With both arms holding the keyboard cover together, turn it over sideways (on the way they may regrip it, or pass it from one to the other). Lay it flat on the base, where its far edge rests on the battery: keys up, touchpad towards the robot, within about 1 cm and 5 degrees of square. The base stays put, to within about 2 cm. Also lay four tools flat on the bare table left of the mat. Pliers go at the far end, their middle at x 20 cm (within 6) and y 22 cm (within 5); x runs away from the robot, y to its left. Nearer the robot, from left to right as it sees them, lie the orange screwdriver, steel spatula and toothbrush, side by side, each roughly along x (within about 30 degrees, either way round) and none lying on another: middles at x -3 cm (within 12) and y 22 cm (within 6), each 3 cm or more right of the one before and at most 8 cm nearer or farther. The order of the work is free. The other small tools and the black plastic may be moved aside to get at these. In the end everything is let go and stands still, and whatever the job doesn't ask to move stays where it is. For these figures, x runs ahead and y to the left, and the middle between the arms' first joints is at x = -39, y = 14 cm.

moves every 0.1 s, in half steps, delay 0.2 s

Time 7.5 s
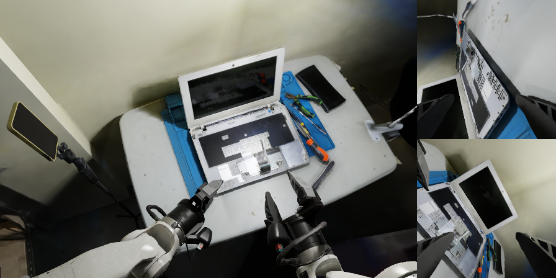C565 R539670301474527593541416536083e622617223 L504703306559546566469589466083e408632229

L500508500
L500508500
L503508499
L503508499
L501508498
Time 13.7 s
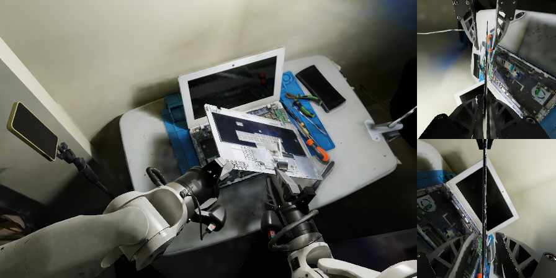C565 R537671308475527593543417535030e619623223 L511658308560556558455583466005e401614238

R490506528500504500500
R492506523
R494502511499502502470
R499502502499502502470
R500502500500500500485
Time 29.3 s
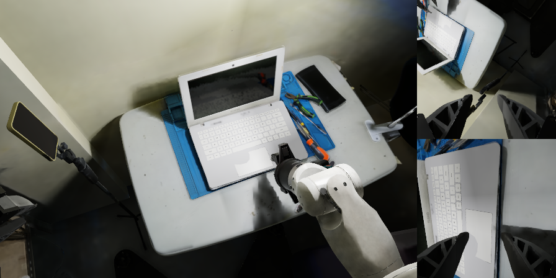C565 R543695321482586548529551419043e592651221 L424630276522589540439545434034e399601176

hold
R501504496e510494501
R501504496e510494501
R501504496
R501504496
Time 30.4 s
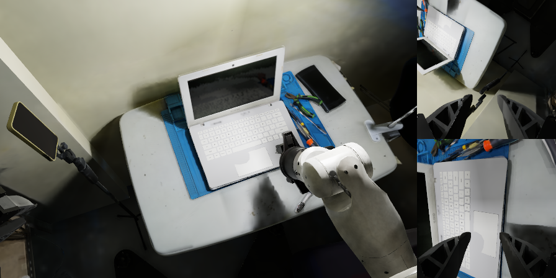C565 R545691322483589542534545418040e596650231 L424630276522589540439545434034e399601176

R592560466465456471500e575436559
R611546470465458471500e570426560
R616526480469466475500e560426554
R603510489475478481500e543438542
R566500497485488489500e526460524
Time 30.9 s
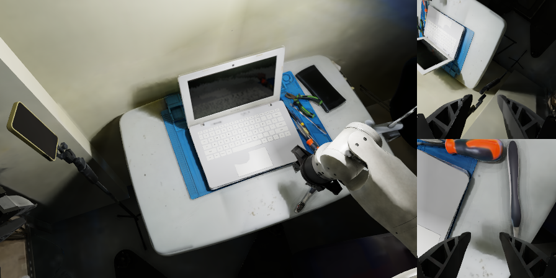C565 R565704314493599510571511430040e611636242 L424630276522589540439545434034e399601176

R527498501495496496500e509484510
R504498501
hold
hold
hold
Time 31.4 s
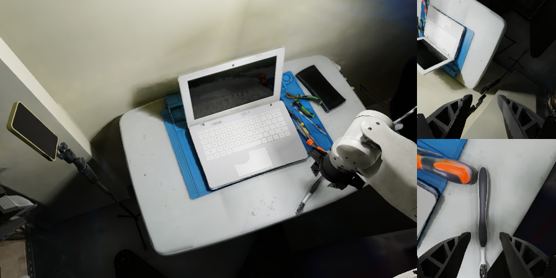C565 R576705312500600500576500435040e617628248 L424630276522589540439545434034e399601176

R499510502
R500524500
R499532497e507482515
R497530497e512476521
R505528498
R501530498
R498520499
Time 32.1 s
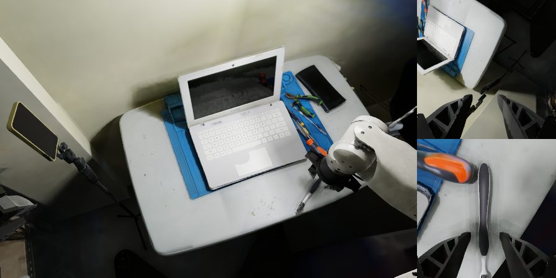C565 R576711313500600500576500435040e618626250 L424630276522589540439545434034e399601176

R496512499e506484515
R497508501e509478518
R504504499
hold
R500500500500500500460
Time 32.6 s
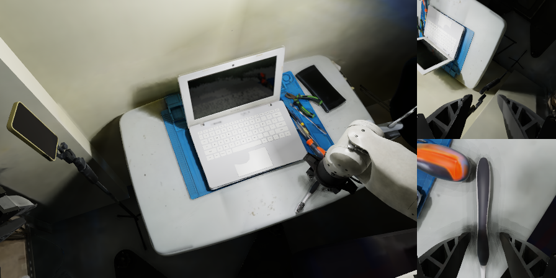C565 R576715312500600500576500435040e618625252 L424630276522589540439545434034e399601176

R500500500500500500460
R500500500500500500476
R500500500500500500485
R500500500500500500485
R500500500500500500485
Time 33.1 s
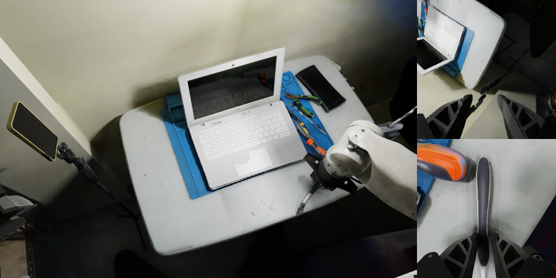C565 R576715312500600500576500436016e618624252 L424630276522589540439545434034e399601176

R501464496
R503428492
R463420504503484499490
R422432507501468498490e490496543
R398434514501460503490e475514555
R404430516504460501490
R397432516503462503490
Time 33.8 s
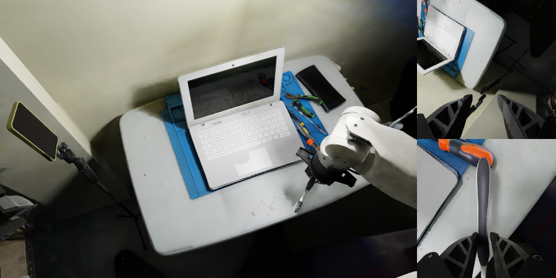C565 R567699312501600499585499447016e619619258 L424630276522589540439545434034e399601176

R397432516501462503490e473450598
R409430520503462499490
R406426521504460499490
R444454515504476499490
R485484512504492499490
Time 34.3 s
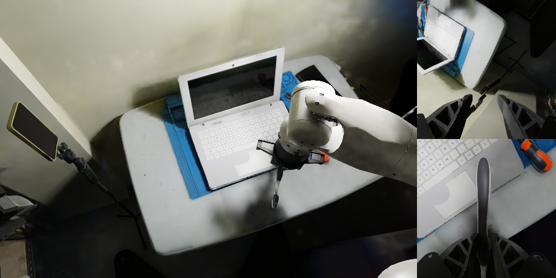C565 R541683314500600498598500479016e611615277 L424630276522589540439545434034e399601176

hold
hold
hold
R491504501e494502504
R467516497497496503490e480510516
R434532490490488509490e460518531
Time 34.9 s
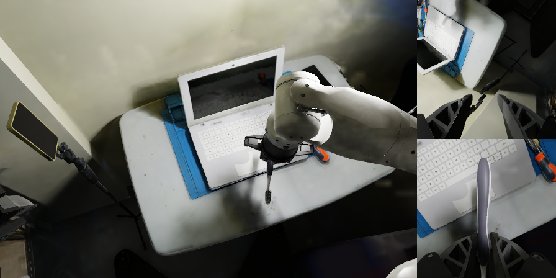C565 R537679315500600500599500485016e607611284 L424630276522589540439545434034e399601176

R406546485490484511490e441522543
R387554478490480509490e421522553
R377558471491474508490e402518558
R376562468492472504490e388510555
R384562469498470499490e380500550
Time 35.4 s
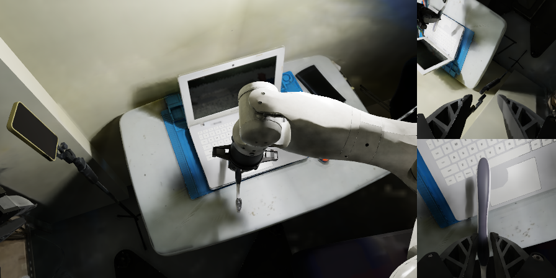C565 R515689311492599492600508498016e593615293 L424630276522589540439545434034e399601176

R395560473503468497490e376490542
R409554482506470494490e377482532
R424546495511472493490e384476520
R439538505515474494490e397472511
R456528512515478493490e416474503
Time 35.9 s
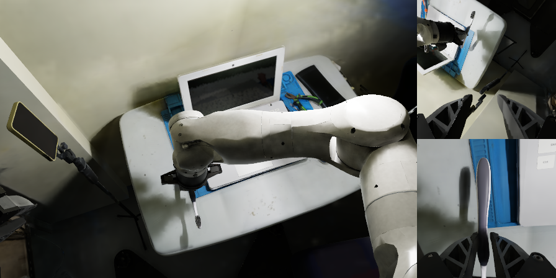C565 R486704304495599491596507525016e563614304 L424630276522589540439545434034e399601176

R468518514513482494490e435480499
R479510512510490497490e463486498
R494504506e485494499
hold
hold
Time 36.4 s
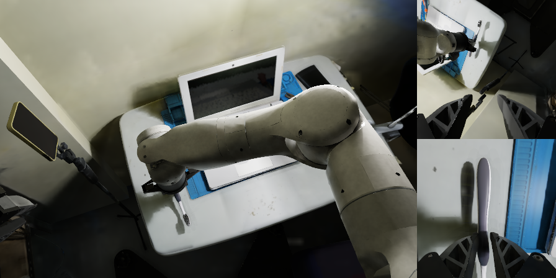C565 R477710306500600500592500540016e546609305 L424630276522589540439545434034e399601176

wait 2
R498510499
R500524500
R501532496
R501520496
R501506496498500499525
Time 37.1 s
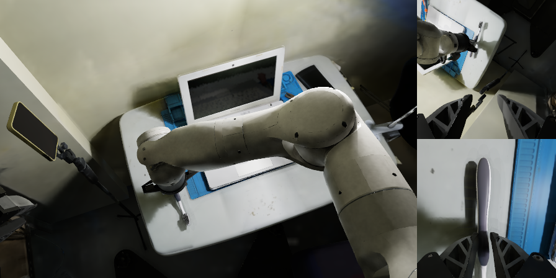C565 R477713307500600501592500540016e545610304 L424630276522589540439545434034e399601176

R501500498498500499525
R499500497498500499518
hold
Re505508498
Re507508498
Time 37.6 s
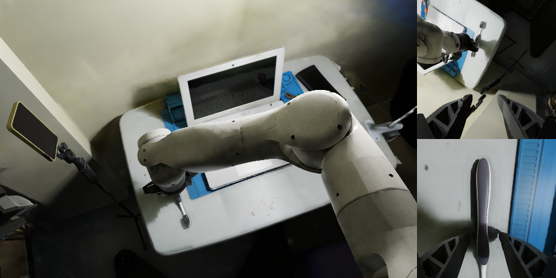C565 R477714307500600500592500540039e544611304 L424630276522589540439545434034e399601176

hold
R503464497
R504428493
R530420510514494509489
R566430524525488515489
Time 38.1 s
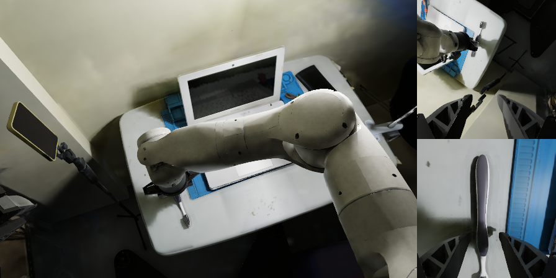C565 R478710305501600499592499539039e548610304 L424630276522589540439545434034e399601176

R587436523526486515494
R584434520526484515500
R548462508516490510500
R511488498
R499498497
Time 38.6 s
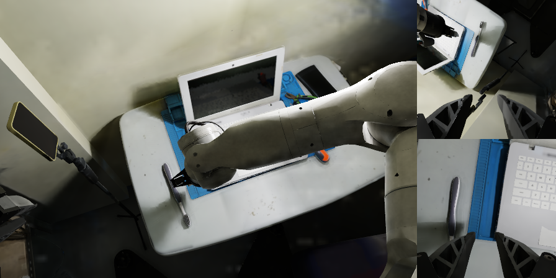C565 R494693312489597519588501548029e571598307 L424630276522589540439545434034e399601176

hold
hold
hold
hold
hold
R499500504e500502500
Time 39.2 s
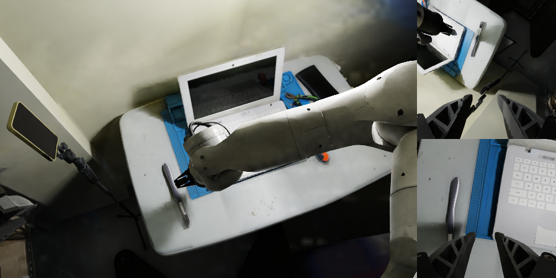C565 R495692311487597520587501549029e573597306 L424630276522589540439545434034e399601176

R493502521502502507500e507504498
R486502548506504515500e516508495
R486502571509504518500e526512492
R491502590510504520500e531514489
R504502605512504521500e539516486
R521500617516504520500e544518481
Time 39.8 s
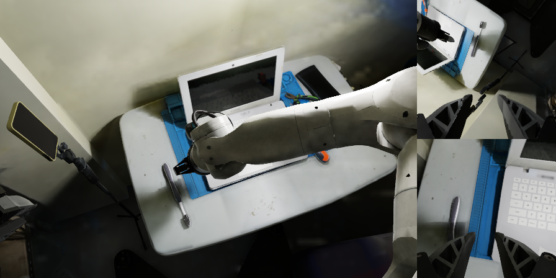C565 R492692322477594525587509548029e577599305 L424630276522589540439545434034e399601176

R541502622517502518500e548518478
R563506621516500516500e548516476
R589510617516500510500e550514472
R612516606514500503500e550514471
R632520591511498498500e549512468
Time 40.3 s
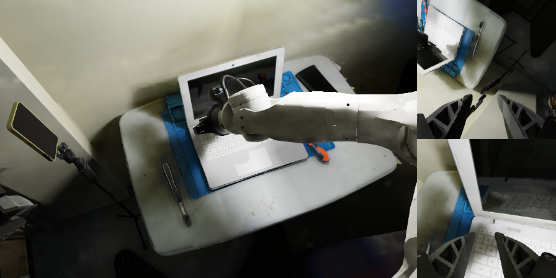C565 R500692352461584538584516552029e589603299 L424630276522589540439545434034e399601176

R650524574508498494500e548508466
R660528557506498489500e546506465
R665530537501498485500e541504467
R662528519496500486500e536502468
R656524509494502485500e533500471
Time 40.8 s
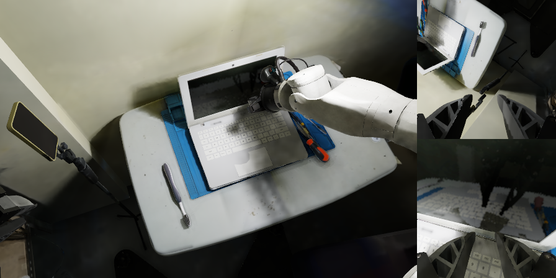C565 R536698371462582543582508557029e601605291 L424630276522589540439545434034e399601176

R638520498494502485500e525498475
R615516492494502487500e522498480
R585512491494502492500e516498484
R548506495498500495500e507500492
R520502498e503500497
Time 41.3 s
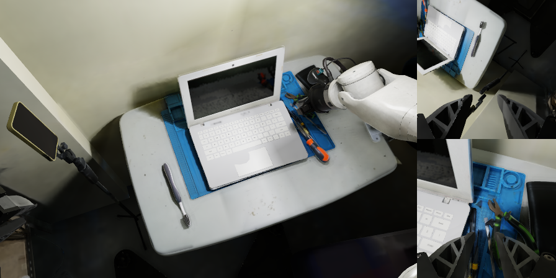C565 R571703372473588538582501557029e609604285 L424630276522589540439545434034e399601176

R504500499
hold
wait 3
R499502504500502500493
R498502506500504500493
R494504506
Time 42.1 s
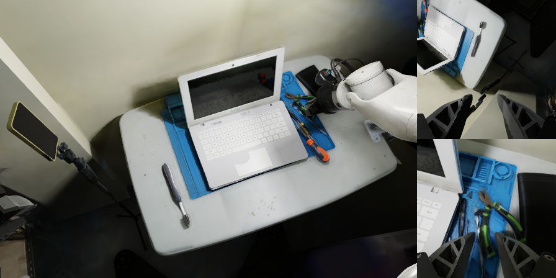C565 R575704371474589538582499557027e610604284 L424630276522589540439545434034e399601176

R493506508499502502500
R493506508499504502500
R494504506
R492506506500502500500
R494506506
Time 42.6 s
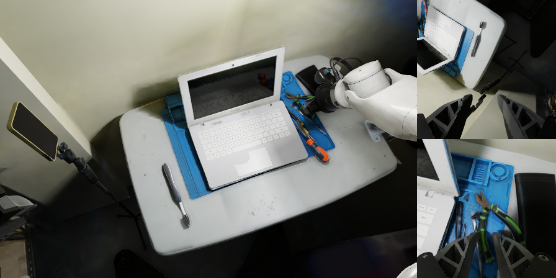C565 R575705373475589538584500554022e608605285 L424630276522589540439545434034e399601176

R494506506498504499500
R494504506
R491504508
R493506508500502500500
R494506506500504500500
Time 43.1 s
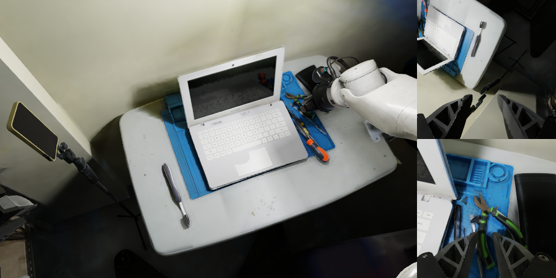C565 R574706374476589539585500552022e606606286 L424630276522589540439545434034e399601176

R494506506
R494504506500502500500
R492504506500504500500
R492506506
R492506506
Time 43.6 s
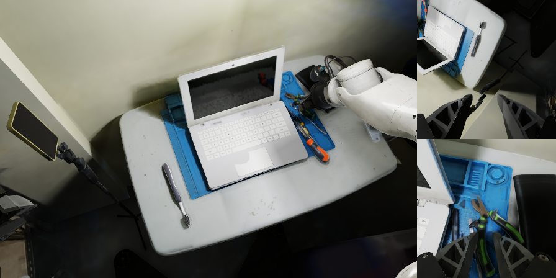C565 R573707376478589539587500550022e605608287 L424630276522589540439545434034e399601176

R494506504
R497508501
R496510499
R496510499
R496510499
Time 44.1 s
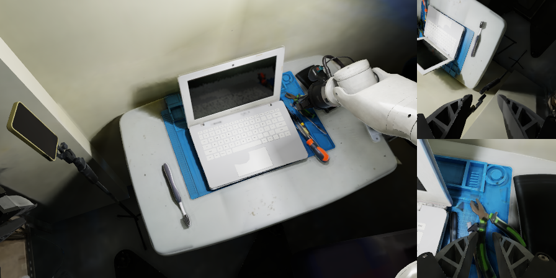C565 R572708377478589540587500549022e603609288 L424630276522589540439545434034e399601176

R496512499
R496512499
R497512497
R499512497
R499512497
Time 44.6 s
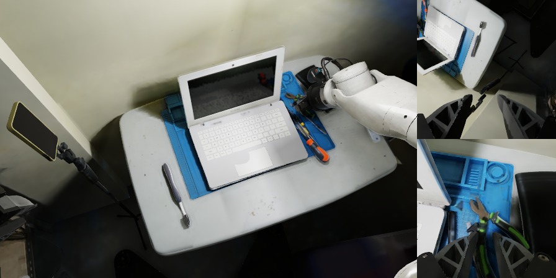C565 R572710377478589540587500549022e602610289 L424630276522589540439545434034e399601176

R496512499
R496510499
R497510497
R499510497
R497510497
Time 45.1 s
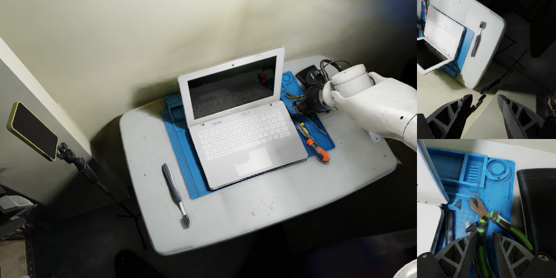C565 R572713377478589540587500549022e601611289 L424630276522589540439545434034e399601176

R496510499
R496510499
R496510499
R498514495
R500500500500500500500
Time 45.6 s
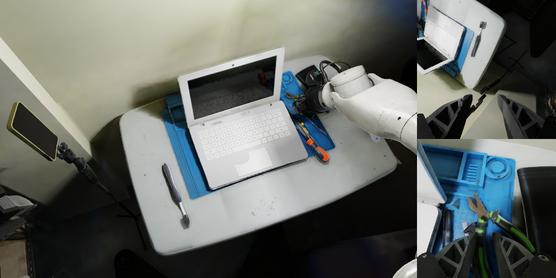C565 R572714378478589540587500549022e601612290 L424630276522589540439545434034e399601176

R500500500
hold
hold
R500502500500500500478
R500502500500500500478
R500502500500500500487
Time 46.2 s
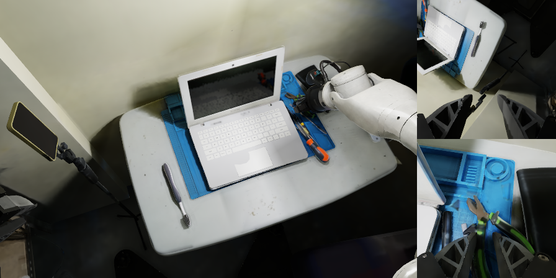C565 R572714378478589540587500549018e600612290 L424630276522589540439545434034e399601176

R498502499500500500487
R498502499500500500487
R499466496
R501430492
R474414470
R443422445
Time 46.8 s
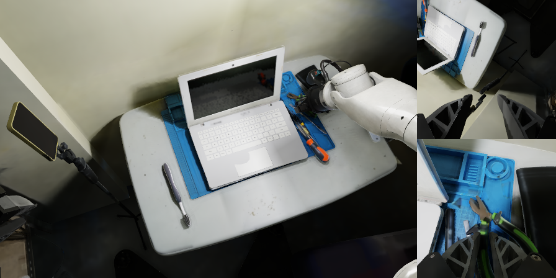C565 R573710377479589539587499548014e603610288 L424630276522589540439545434034e399601176

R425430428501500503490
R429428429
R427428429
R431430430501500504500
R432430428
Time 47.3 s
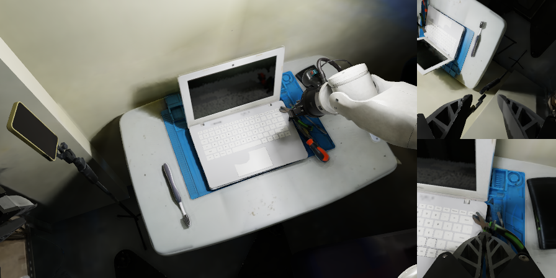C565 R561692362480589541589499546000e614601279 L424630276522589540439545434034e399601176

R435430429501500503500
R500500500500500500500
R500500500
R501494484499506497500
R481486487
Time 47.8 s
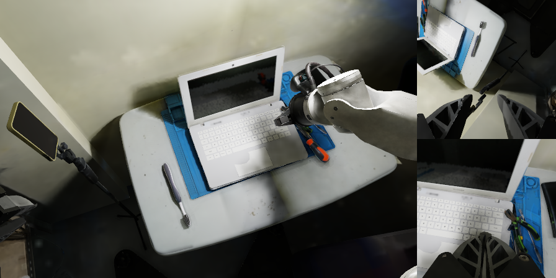C565 R551682350480589541589499545000e618598274 L424630276522589540439545434034e399601176

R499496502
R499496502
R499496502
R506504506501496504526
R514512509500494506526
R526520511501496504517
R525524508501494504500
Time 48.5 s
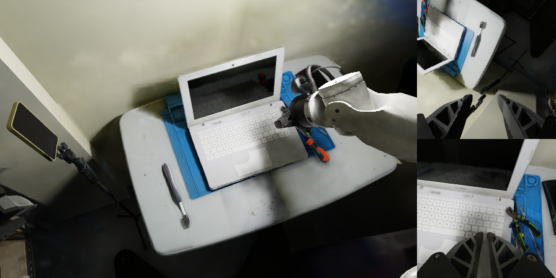C565 R551681349477589541588501547016e618597273 L424630276522589540439545434034e399601176

R525524506499494504500
R525524506499494504500
R525522508500494506500
R520516505
R521516505499498502500
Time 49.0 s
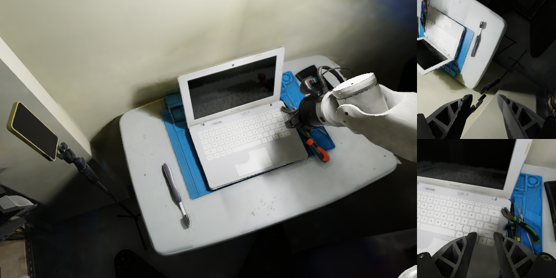C565 R555686352470587539585505553025e619597272 L424630276522589540439545434034e399601176

R519520506501494504500
R525524508501494504500
R525524506499494504500
R523524508498494506500
R521522507500494506500
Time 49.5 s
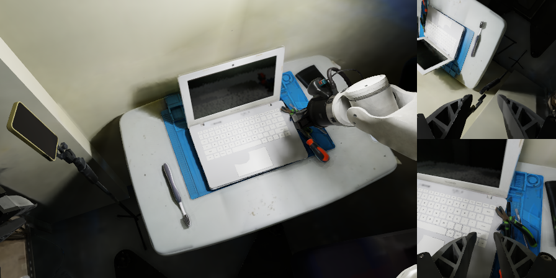C565 R560689354464585539582509557025e620598271 L424630276522589540439545434034e399601176

R521522507501496504500
R516518503
R514516503499496502500
R511516504499494504500
R515516505499496504500
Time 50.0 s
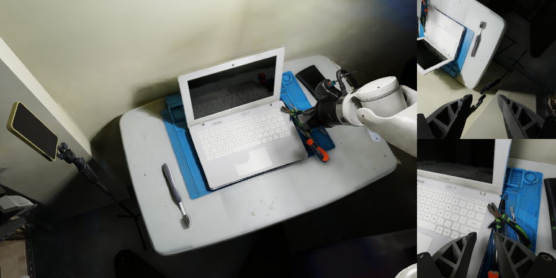C565 R565693356459583537579512561025e619599272 L424629276522589540439545434034e399601176

R511516504501496503500
R512514502499496502500
R508514501
R509512503499498502500
R506512500
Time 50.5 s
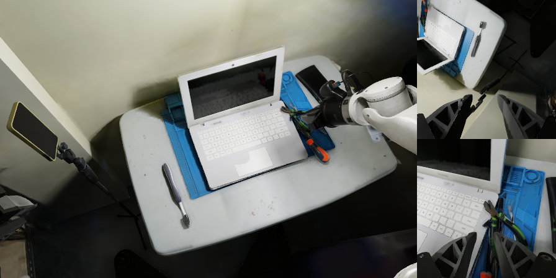C565 R567696357454582535576514564025e618600273 L424629276522589540439545434034e399601176

R508512501499498502500
R506510502
R508510501500498500500
R504510499499496502500
R504510499
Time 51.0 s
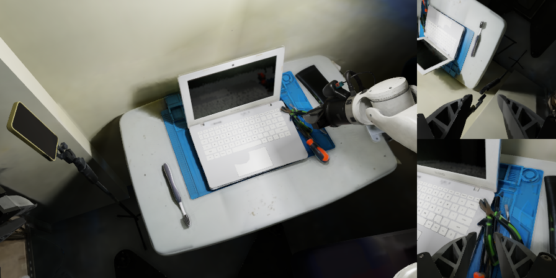C565 R569698359452581535574516565025e617601274 L424629276522589540439545434034e399601176

R508510501
R506510500499498502500
R504510499
R506510500500496500500
R506510502
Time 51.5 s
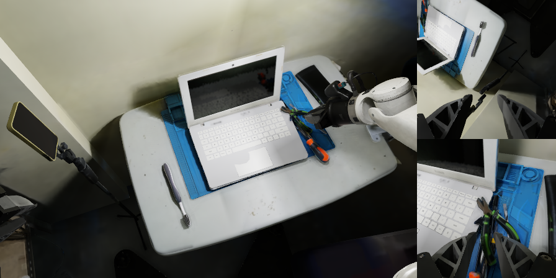C565 R571699359450580534573517567025e617602275 L424629276522589540439545434034e399601176

R504508501499498502500
R501506498
R501504496
R499504497
R499504497
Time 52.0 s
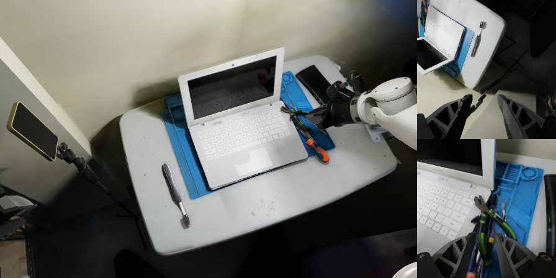C565 R572700360449579533571517568025e616603276 L424629276522589540439545434034e399601176

R499504497
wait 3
R494510500499494504500
R485520499499488508500
R487526502499488510500
R496518501498494506500
